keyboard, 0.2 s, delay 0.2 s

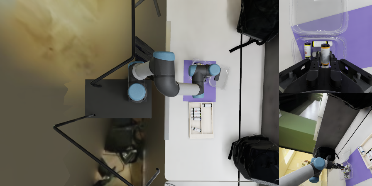R 464 1887 193, 0 100 0, -25 0 -97, 22. Camera 1980, -1 100 3, 100 1 0

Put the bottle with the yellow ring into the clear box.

> x22
